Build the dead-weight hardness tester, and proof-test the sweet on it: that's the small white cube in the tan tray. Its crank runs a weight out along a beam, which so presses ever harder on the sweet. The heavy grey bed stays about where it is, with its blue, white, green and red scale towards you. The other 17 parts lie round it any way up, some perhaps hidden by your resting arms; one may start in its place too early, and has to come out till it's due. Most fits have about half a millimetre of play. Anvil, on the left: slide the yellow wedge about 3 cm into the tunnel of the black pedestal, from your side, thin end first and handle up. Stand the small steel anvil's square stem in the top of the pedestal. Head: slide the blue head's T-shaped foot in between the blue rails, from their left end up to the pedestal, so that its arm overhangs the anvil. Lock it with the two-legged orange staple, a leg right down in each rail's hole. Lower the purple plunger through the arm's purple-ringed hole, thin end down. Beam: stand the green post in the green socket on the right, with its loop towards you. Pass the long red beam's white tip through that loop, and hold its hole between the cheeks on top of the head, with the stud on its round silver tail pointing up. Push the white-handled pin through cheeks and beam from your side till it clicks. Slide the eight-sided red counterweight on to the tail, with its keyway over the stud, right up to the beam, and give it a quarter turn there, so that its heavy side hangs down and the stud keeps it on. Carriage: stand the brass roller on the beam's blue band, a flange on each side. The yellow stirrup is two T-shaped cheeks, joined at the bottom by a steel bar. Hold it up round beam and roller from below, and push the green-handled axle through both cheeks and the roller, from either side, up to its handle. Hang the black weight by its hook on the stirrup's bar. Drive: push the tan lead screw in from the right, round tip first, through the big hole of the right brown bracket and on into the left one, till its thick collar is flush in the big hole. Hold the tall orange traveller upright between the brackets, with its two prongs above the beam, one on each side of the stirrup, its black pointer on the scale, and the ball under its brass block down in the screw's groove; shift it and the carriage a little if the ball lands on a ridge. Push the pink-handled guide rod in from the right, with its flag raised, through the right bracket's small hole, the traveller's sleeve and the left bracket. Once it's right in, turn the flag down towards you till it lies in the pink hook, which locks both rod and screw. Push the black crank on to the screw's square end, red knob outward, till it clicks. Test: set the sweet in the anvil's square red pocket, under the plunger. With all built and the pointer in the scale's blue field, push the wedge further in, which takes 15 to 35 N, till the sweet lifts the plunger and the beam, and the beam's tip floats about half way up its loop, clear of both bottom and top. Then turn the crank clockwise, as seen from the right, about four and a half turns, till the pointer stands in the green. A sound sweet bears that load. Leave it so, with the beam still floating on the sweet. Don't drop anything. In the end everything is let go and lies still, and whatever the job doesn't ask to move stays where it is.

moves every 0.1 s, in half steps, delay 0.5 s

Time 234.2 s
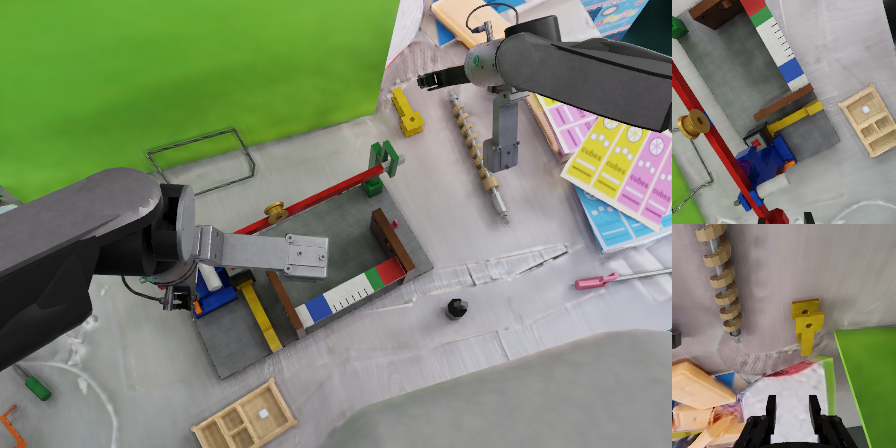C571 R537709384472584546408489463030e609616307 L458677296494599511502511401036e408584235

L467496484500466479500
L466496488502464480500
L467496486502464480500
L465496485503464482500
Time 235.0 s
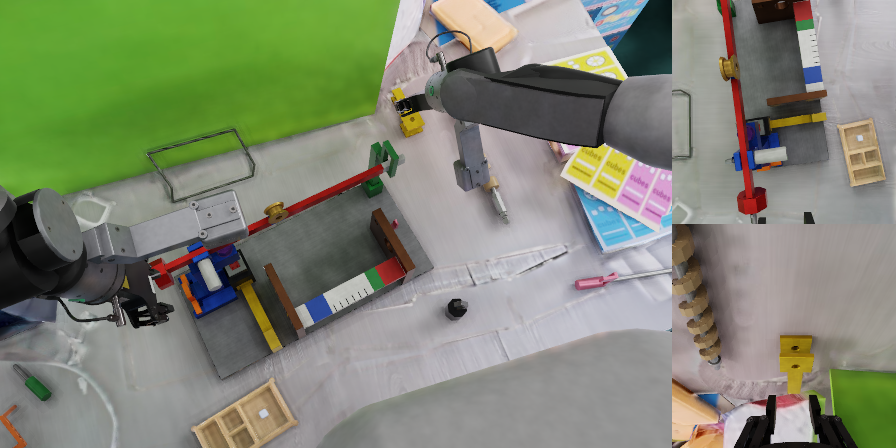C571 R532718382481586546408500461030e600620310 L448677291514598512541505409036e403590214

L465496485503464482500
L463496485505464485500
L463496485505464485500
L465496485505464485500
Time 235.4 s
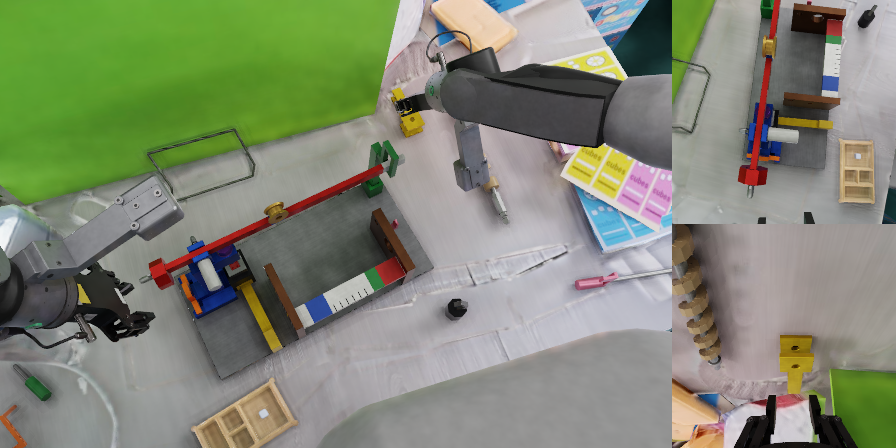C571 R532718382481586546408500461030e600620310 L442676288523596518564499423036e403592201

L465498485506464487500
L466498482506462487500
L468498480505464485500
L465498483505464485500
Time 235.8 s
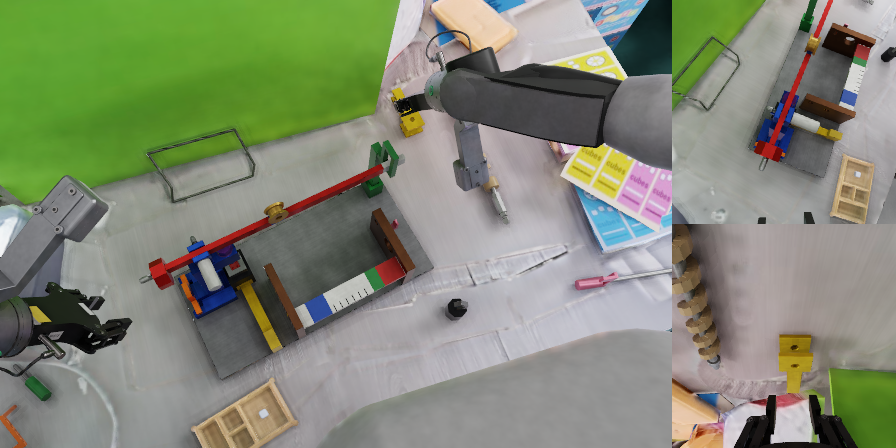C571 R532718382481586546408500461030e599620310 L435675284529592527581492442036e406594188

L476498491504478493500
L479498492504480495500e513490479
L481496494505478491500e513490477
L477500487502478492500
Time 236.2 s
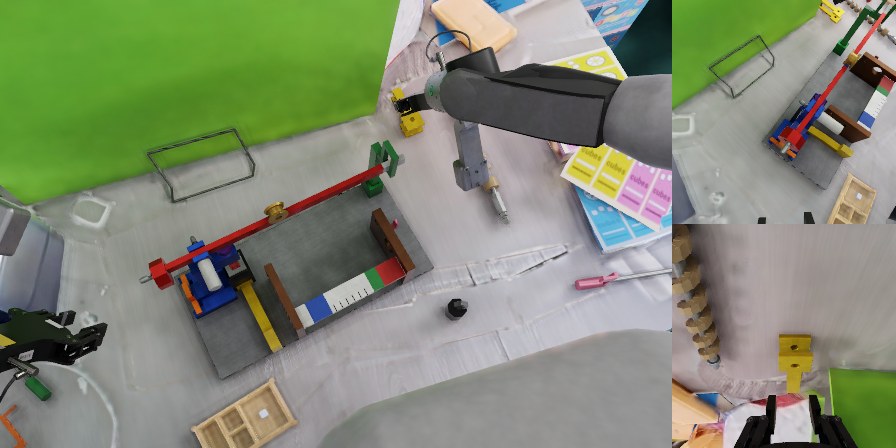C571 R532718382481586546408500461030e599620310 L429675281529588538592485464036e410594178

L485498494501486496500
L488498497501490496500
L490496497504488495500
L485498495504486495500
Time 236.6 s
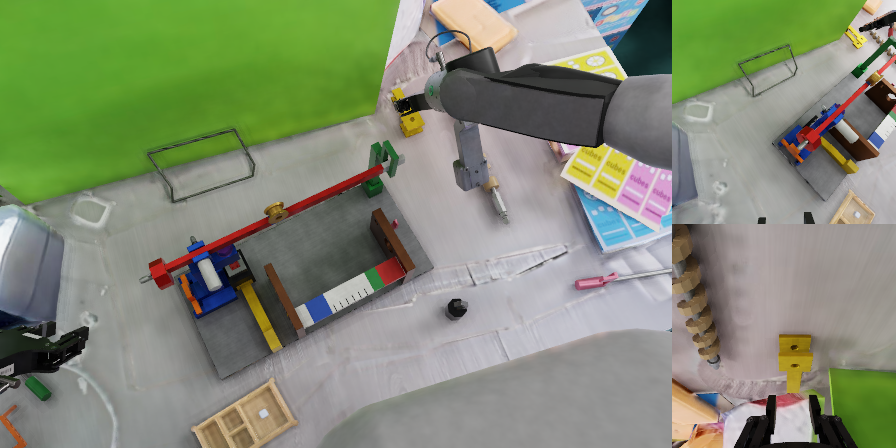C571 R532718382481586546408500461030e599620310 L424675279528585546596479480036e413594172

L487498494504486495500
L487496496504486495500
L490496497501490496500
L494496500
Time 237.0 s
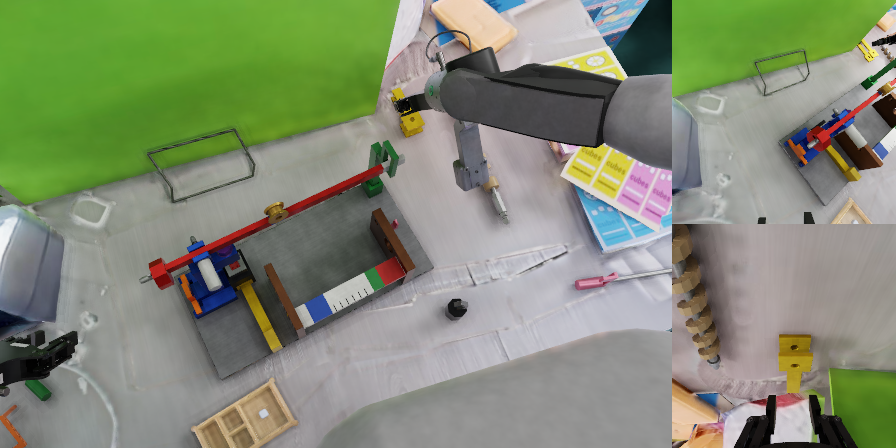C571 R532718382481586546408500461030e599620310 L421675278526583549597476490036e415594169

hold
hold
hold
hold
